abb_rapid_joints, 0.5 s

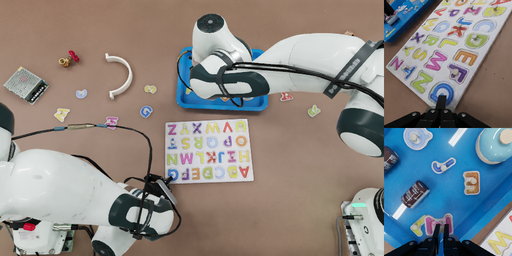R joints 64 38 -14 -99 14 137 93, 407 16 68, -1 3 -100, -76 -66 -1, 8. L joints -105 17 10 -154 107 139 -139, 90 133 22, 62 -36 -70, -74 -57 -36, 0. Camera -110 23 1043, 35 3 -93, 1 -100 -3
T_ROB_R: MoveAbsJ [64.1,37.6,-13.6,-99.0,14.3,137.2,92.8], vmax, fine, tool0;
T_ROB_R: g_MoveTo 8.5;
T_ROB_L: MoveAbsJ [-105.0,17.4,9.7,-154.1,106.7,138.8,-138.7], vmax, fine, tool0;
T_ROB_L: g_MoveTo 0.4;

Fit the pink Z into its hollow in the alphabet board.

T_ROB_R: MoveAbsJ [60.2,34.3,-7.0,-99.2,6.0,133.8,62.2], vmax, fine, tool0;
T_ROB_R: g_MoveTo 0.0;
T_ROB_L: MoveAbsJ [-105.0,20.0,9.4,-153.2,107.0,139.2,-139.8], vmax, fine, tool0;
T_ROB_L: g_MoveTo 0.2;
